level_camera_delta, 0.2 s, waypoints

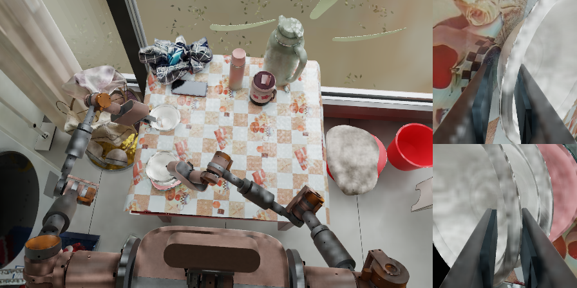R -147 1215 373, -50 82 29, 69 57 -44, 13. L -264 1265 634, 61 78 13, 76 -63 16, 15. Camera 1299, 1 92 38, 100 -1 0

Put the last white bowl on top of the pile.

R501493500500500500503 L502502498500501500492
